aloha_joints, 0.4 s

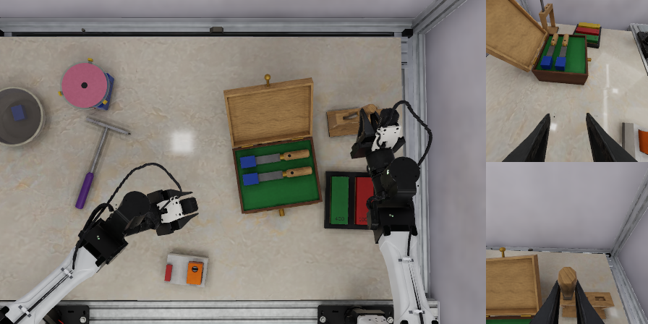R joints 0 94 62 14 -10 3, 508 -375 235, 94 16 -30, 14 -99 -10, 20. L joints -42 102 64 -1 25 20, 304 24 128, 22 -79 -58, -96 -27 0, 49. Camera 355 -94 1230, 5 -1 -100, 0 -100 1
[-0.740, 1.784, 1.111, -0.022, 0.443, 0.346, 0.51, 0.002, 1.632, 1.087, 0.247, -0.170, 0.053, 0.21]

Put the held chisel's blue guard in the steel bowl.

[-0.740, 1.784, 1.111, -0.022, 0.443, 0.346, 0.52, 0.005, 1.633, 1.085, 0.234, -0.162, 0.059, 0.00]
